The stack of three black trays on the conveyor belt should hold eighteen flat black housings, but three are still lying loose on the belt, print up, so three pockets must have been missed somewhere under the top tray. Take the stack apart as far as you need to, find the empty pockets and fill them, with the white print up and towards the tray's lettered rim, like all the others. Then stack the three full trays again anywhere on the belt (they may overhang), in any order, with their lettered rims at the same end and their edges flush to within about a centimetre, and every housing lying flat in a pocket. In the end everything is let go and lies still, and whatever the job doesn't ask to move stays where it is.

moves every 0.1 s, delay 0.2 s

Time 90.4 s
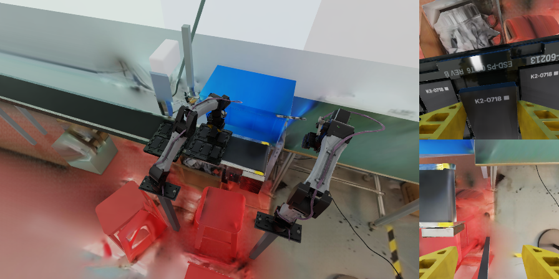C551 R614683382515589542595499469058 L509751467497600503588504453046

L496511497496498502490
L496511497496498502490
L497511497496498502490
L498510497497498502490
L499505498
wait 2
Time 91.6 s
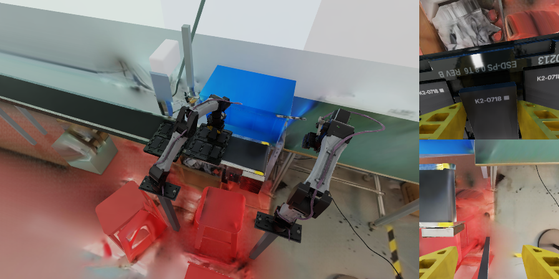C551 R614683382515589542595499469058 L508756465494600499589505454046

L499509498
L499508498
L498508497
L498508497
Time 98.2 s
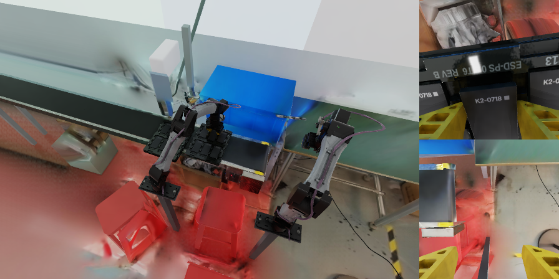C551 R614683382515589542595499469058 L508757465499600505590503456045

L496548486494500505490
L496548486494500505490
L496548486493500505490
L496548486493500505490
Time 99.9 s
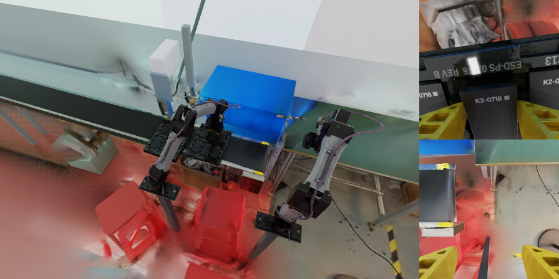C551 R614683382515589542595499469058 L508757465500600506590503457045

L497562481492501506490
L497562482492501506490
L497561482492501506490
L497560482492501506490
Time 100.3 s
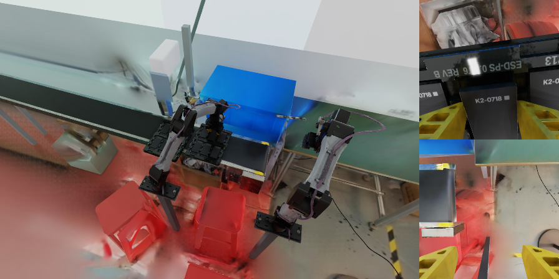C551 R614683382515589542595499469058 L508758465500600506590503457045

L497560481492501506490
L497560481492501506490
L497561482492501506490
L497561482492501506490
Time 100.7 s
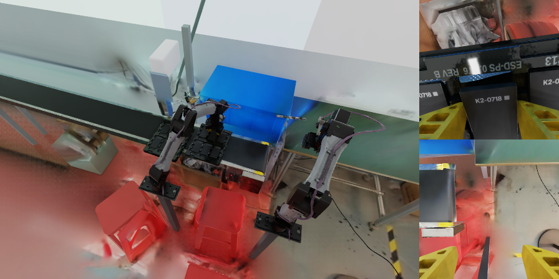C551 R614683382515589542595499469058 L508757465500600507590503457045

L497561481492501506490
L497562481492501506490
L497546486492501506490
L498531490491501506490
L499515494491501506490
L499500498492501506490
L499497499496503503490
L499495500500505501490
L497496502502504499490
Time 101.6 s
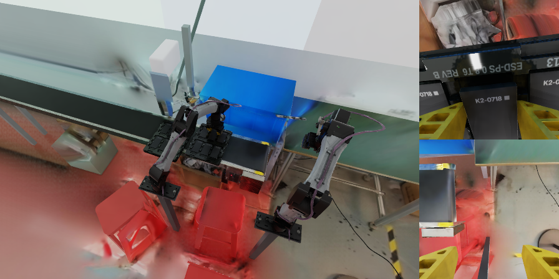C551 R614683382515589542595499469058 L508757465495600501590505457045

L496496504502504499490
L497497503502503499490
L498498502501503499490
L498498501
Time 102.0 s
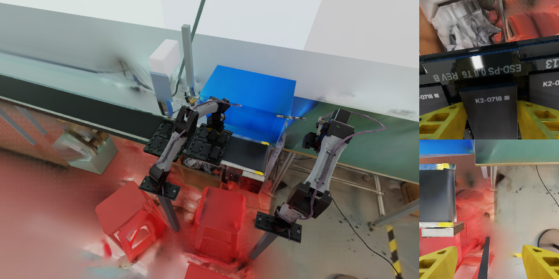C551 R614683382515589542595499469058 L508757465495600501589505454045

L498498501
L498498501
L498498501
L498498501
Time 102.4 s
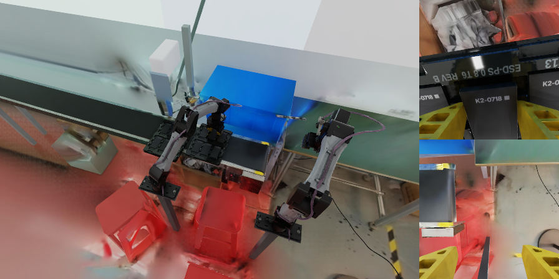C551 R614683382515589542595499469058 L508757465495600501588505454045

L498498501
L498498501
L498498501
L498498501
L497498500
L497498500
L497498500
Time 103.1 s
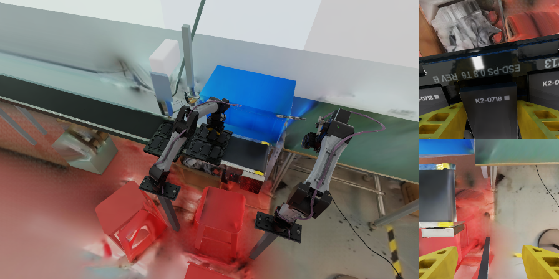C551 R614683382515589542595499469058 L509757465495600502588505453045

L497498501
L497498501
L498498501
L498498501
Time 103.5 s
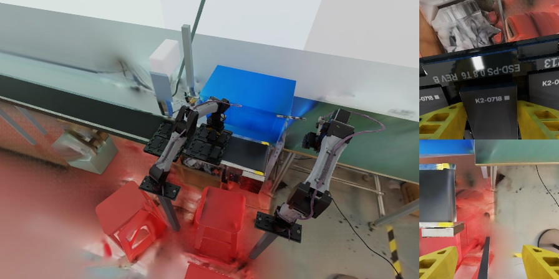C551 R614683382515589542595499469058 L509757465496600502588505453045

L498498501
L498498501
L498498501
L498498501
L498498501
L498498501
L499498501
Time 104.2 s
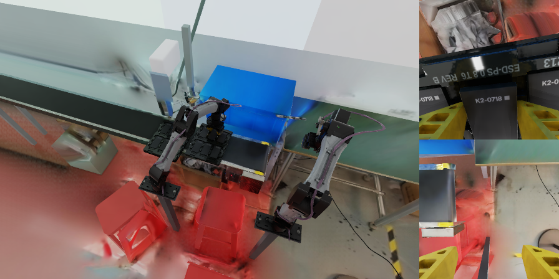C551 R614683382515589542595499469058 L509757465496600502588504452045

L498498501
L498498501
L499498501
L498498501
L498495501
L499491501
L498491501499498500490
L497490502497496500490
L498491502496495499490
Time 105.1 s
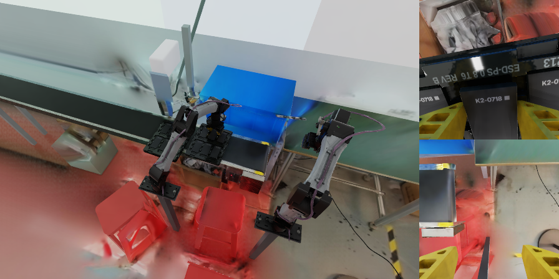C551 R614683382515589542595499469058 L508757465496600502588504452045

L499495502494494499490
L500504498494495500490
L500512495494496501490
L500513493495497501490
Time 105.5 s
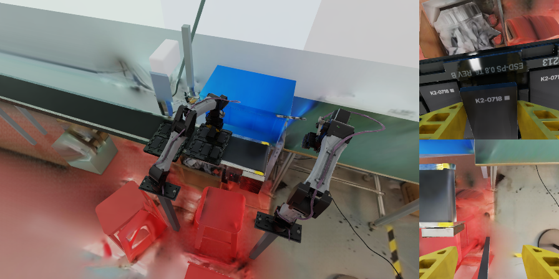C551 R614683382515589542595499469058 L507752468498600502589503455045

L501512494496498501490
L501512495496498501490
L502511496496498501490
L502510496497498501490
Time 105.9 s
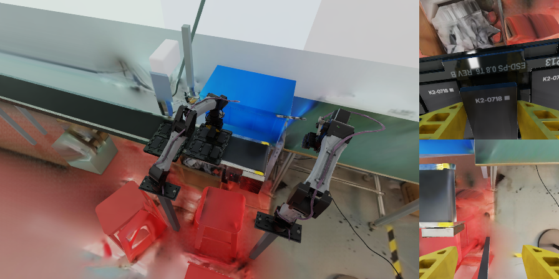C551 R614683382515589542595499469058 L507753467498600500590502456045

L502510496497498501490
L502509496497498501490
L502509496497498501490
L502510496497498501490
L502510496497498501490
L502509496497498501490
L502510496497498501490
L502510496497499501490
L502509497497499501490
L502509496497499501490
L502510497497499501490
L502510497497499501490
L502509496497499501490
L502509496497499501490
L502509496497499501490
L502510496497499501490
L502510496497499501490
L502508497497499501490
L502507497
L502506497
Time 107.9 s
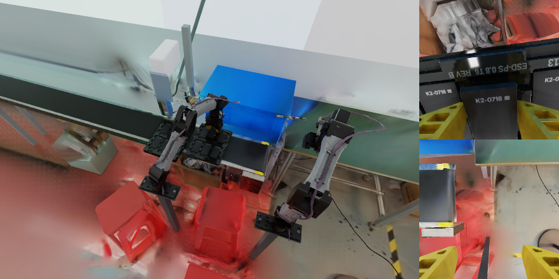C551 R614683382515589542595499469058 L507754467497600498590502456045

L503504498
L503504498
L503504498
L503504498
L504504497
L504505497
L504505497
L504504497
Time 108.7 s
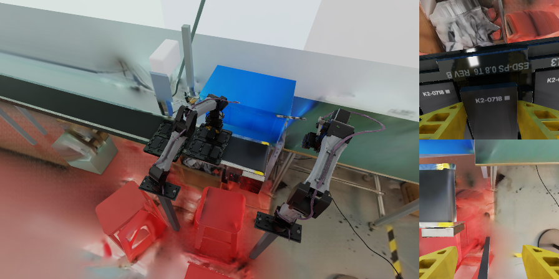C551 R614683382515589542595499469058 L507755466497600497590502456045

L504503498
L504504498
L504503498
L504503498
L504503498
L504503498
L504503498
L504503498
L503503498
L502501499
hold
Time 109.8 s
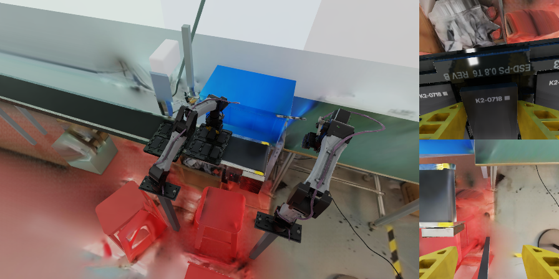C551 R614683382515589542595499469058 L507756466496600497590502457045

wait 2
L503499499
L504499499
L504499499
L503500498
L502500498
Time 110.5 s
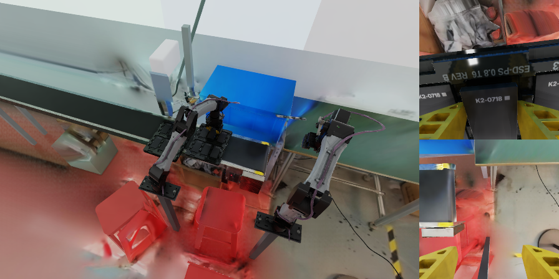C551 R614683382515589542595499469058 L507756466497600497591502458045

hold
hold
hold
hold
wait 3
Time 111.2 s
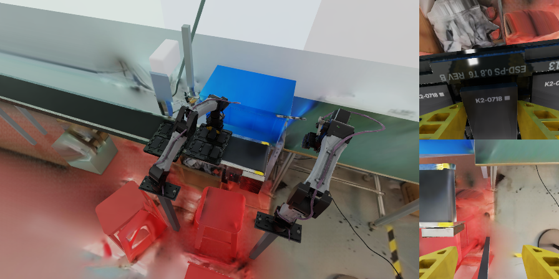C551 R614683382515589542595499469058 L508756466497600496590502457045

hold
hold
L500500500500500500515
L500500500500500500515
L500500500500500500514
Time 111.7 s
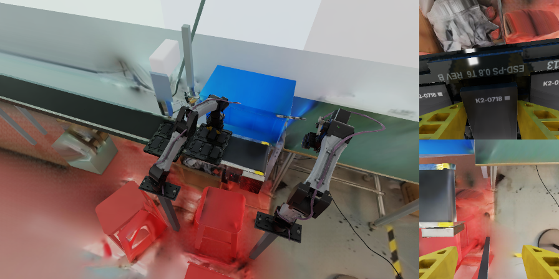C551 R614683382515589542595499469058 L508756466497600496590502457045

L500500500
hold
hold
hold
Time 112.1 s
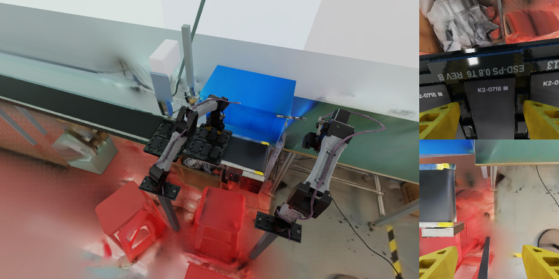C551 R614683382515589542595499469058 L508756466497600496590502457058

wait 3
L500495500
L500489500
L500480500500501500500
L499473498500503500500
L495477490499518501500
L491482481498533502500
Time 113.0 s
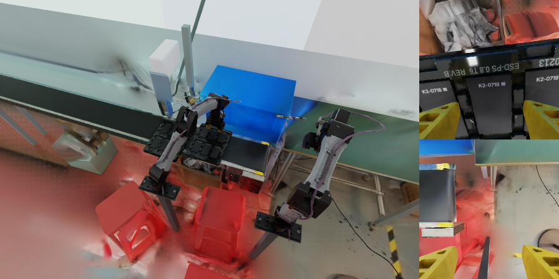C551 R614683382515589542595499469058 L509750467498600498590501457058

L487488472499553502500
L486482468501566499500
L490476472503575495495
L495475478505580492495
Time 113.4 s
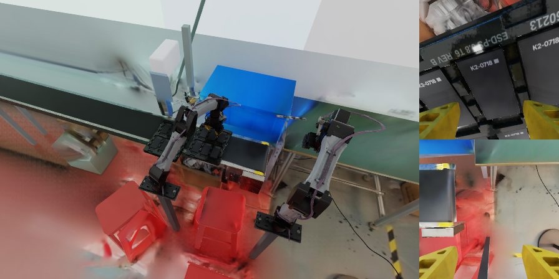C551 R614683382515589542595499469058 L504752460491599492573501432058

L497483481505578492495
L495493480504575494500
L497500487504557495500
L500503494504541495500
